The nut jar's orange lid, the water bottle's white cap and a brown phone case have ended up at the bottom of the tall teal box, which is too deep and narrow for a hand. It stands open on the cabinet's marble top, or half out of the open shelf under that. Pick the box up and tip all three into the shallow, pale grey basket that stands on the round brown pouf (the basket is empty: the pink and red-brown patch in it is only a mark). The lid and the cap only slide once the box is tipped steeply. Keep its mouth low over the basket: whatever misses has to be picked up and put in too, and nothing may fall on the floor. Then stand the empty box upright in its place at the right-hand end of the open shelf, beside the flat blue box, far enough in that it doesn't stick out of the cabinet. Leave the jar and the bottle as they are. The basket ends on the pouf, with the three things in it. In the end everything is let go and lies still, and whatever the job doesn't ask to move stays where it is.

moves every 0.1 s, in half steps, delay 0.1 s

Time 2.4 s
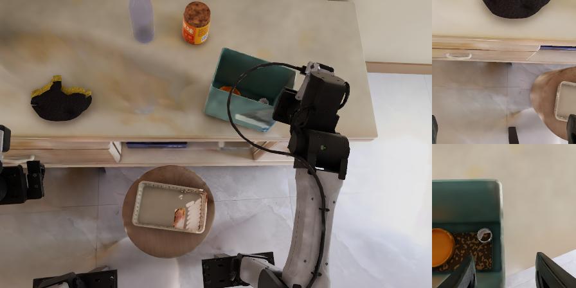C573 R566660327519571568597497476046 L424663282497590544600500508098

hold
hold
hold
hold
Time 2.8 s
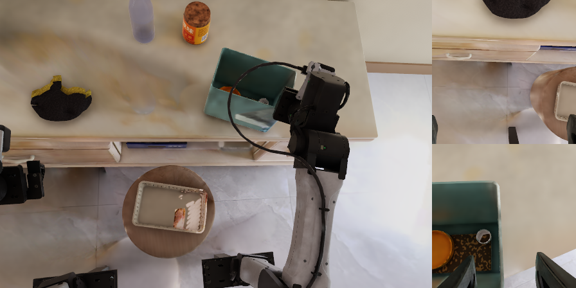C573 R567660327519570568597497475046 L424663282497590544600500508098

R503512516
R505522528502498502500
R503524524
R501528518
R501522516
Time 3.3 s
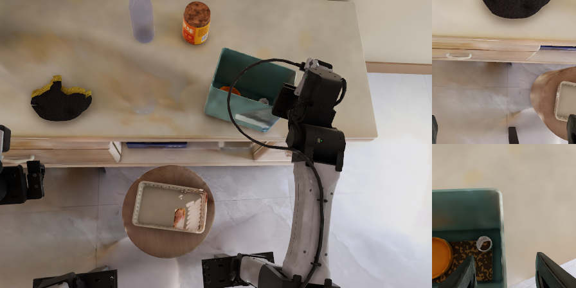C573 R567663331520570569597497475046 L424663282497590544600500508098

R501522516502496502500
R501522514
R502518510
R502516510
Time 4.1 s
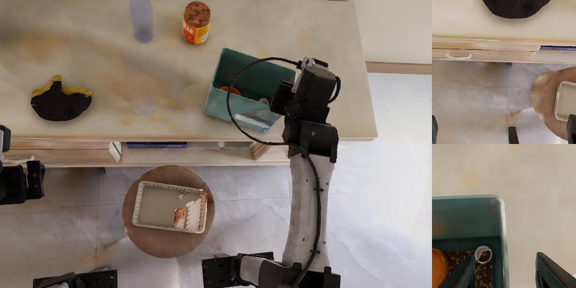C573 R568669335520569570597497475046 L424663282497590544600500508098

R500506502
hold
hold
hold
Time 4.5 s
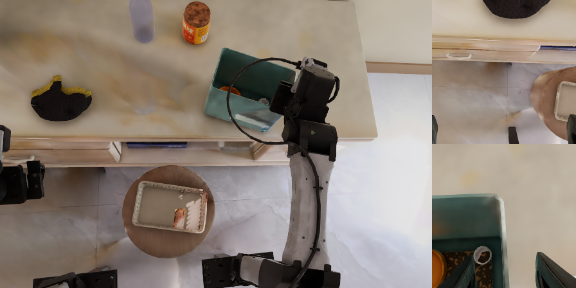C573 R569670335520569569597498475046 L424663282497590544600500508098

hold
hold
hold
R496500502500498500460
R498500502500498500460
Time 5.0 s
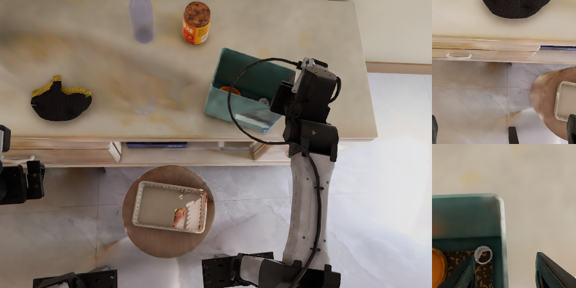C573 R569670335519569570597498476046 L424663282497590544600500508098

R500500500500500500479
hold
hold
hold
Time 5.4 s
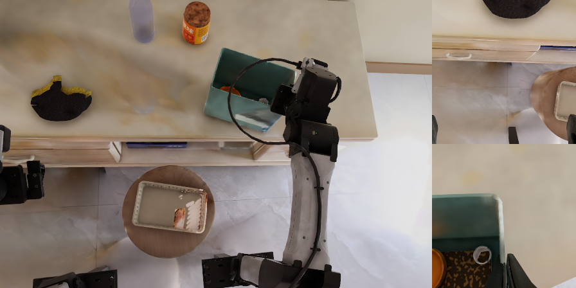C573 R569670335519569570597498476004 L424663282497590544600500508098

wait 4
R496500492500508500498
R495498484500518500498
R495498472500532500498
R492496462500542502498
R488494453500548502498
R490492448500554502498
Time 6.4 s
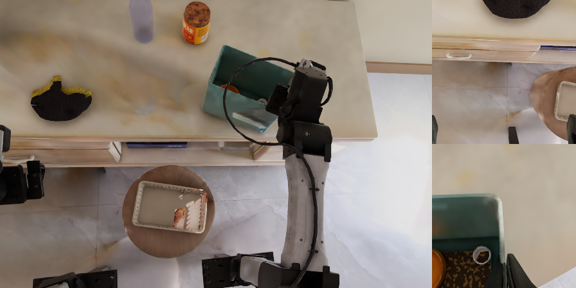C573 R567670333526569567594497466004 L424663282497590544600500508098

R490492446502556502498
R492490448504558502498
R500490460504544502498
R501490468504542500498
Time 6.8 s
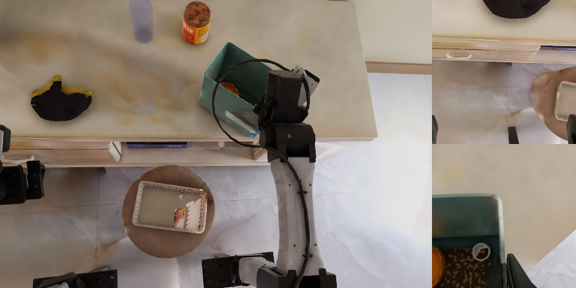C573 R564670327540570559584498446003 L424663282497590544600500508098

R499490472504538500498
R491488476506536500498
R495488484506530498498
R497488486506528498498
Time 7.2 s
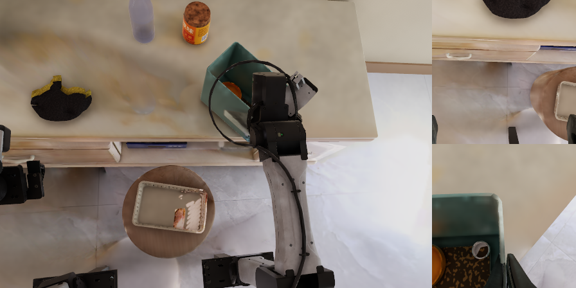C573 R562670323548571552575498434004 L424663282497590544600500508098

R495488486506528498498
R493488486506528498498
R493488486506528498498
R496488492506520498498
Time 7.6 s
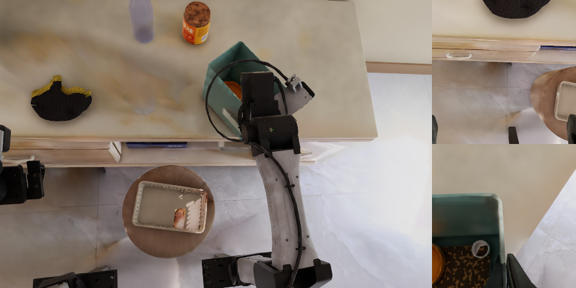C573 R561670320553571546567497426004 L424663282497590544600500508098

R500488496506514498498
R502488496506510498498
R502488498504508498498
R502490496504506498498
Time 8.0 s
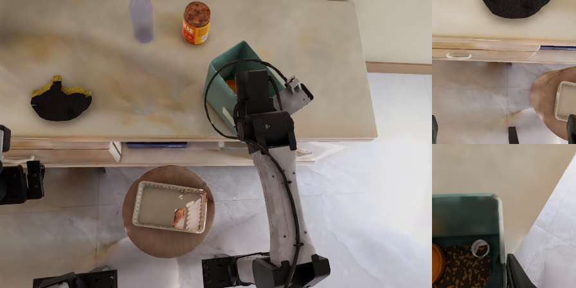C573 R560670319555571544564498423004 L424663282497590544600500508098

R502490498504506498498
R502490498504504498498
R502490498
R502490500
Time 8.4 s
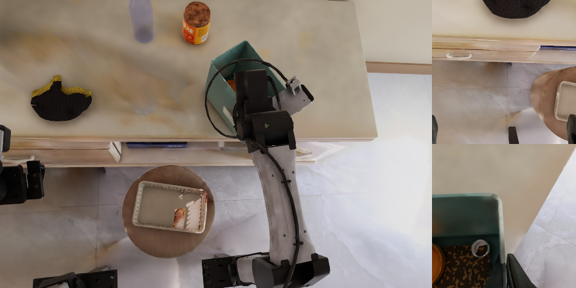C573 R560670319556571543562498422004 L424663282497590544600500508098

R502490500
R500490500
R500490500
R502490500
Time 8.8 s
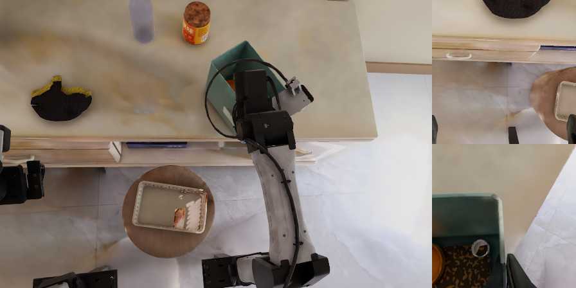C573 R560670319557570543562498421004 L424663282497590544600500508098

R502490502
R502492502
R502492502
R502492502
R502492502
R502492502
R502492500
R502492500
R502492500
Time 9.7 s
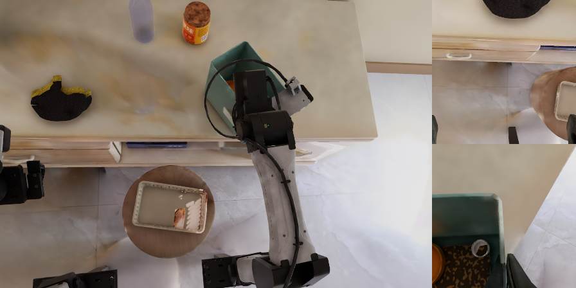C573 R560670319557570543562498422004 L424663282497590544600500508098

R502492500
R502492500
R502492500
R502494500502502498540
R500494500502502498540
R498506498498500500526
R494520494492498504500
R494522494492498504500
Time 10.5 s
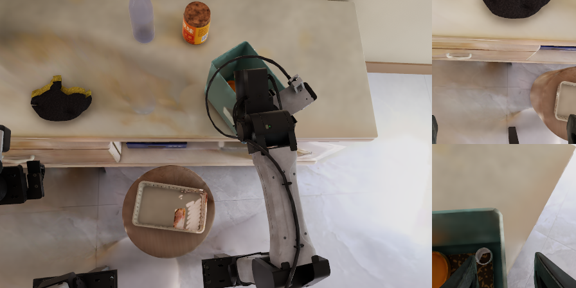C573 R561666320559567545561500421044 L424663282497590544600500508098

R494522496492498504500
R494522496492498504500
R494522496492498504500
R494518496494498504500
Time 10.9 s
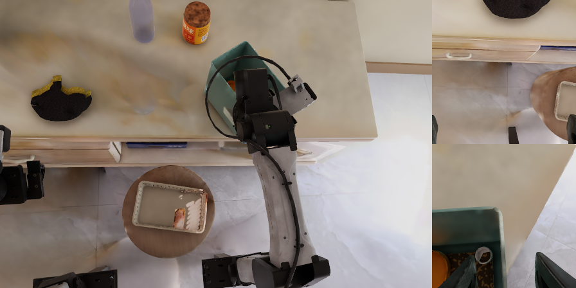C573 R561667319559567545561499421045 L424663282497590544600500508098

R496514498
R492490496498484500500
R488466493500470498500
R488454495502456496500
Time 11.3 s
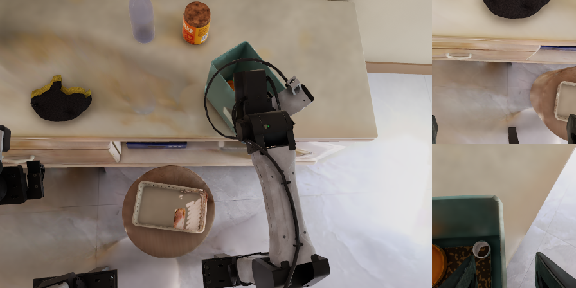C573 R560669319556570545563498423045 L424663282497590544600500508098

R490452498504448494500
R496468502500444492500
R502480506496442490500
R506488510497442488500
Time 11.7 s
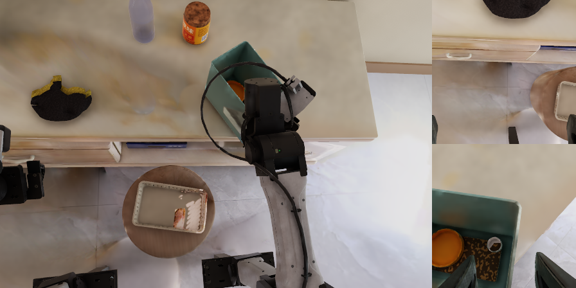C573 R558662319544567560580502440045 L424663282497590544600500508098

R503490514498440490500
R503490520498438490500
R503490526500438492500
R503492532502436492500
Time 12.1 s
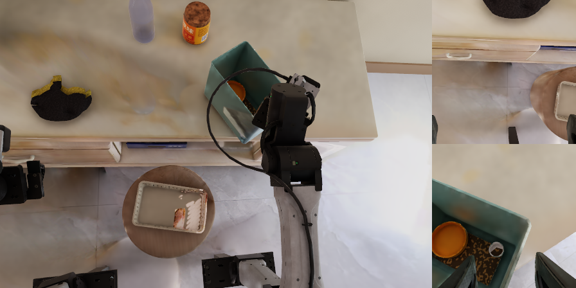C573 R559661322529565570593500462045 L424663282497590544600500508098

R500492534504436494500
R500494536506434494500
R498498542506432494500
R496504546506432494500
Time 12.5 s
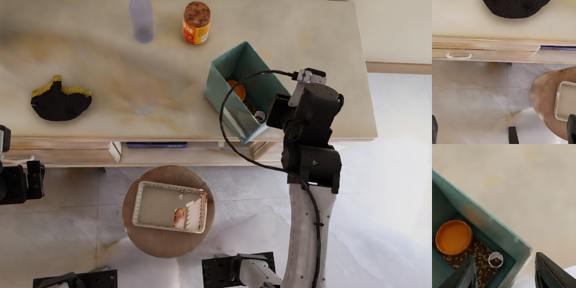C573 R562660326510564576599499488045 L424663282497590544600500508098

R494498548508432496500
R492484546514434497500
R492476542518434499500
R489484534516434499500
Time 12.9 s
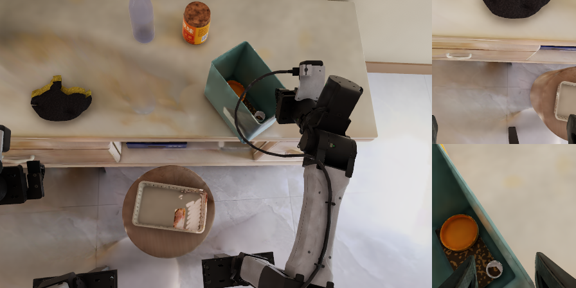C573 R562663333487564575599500517045 L424663282497590544600500508098

R489488530516434499500
R487494529518434501500
R487496529520436501500
R489490522520452501500
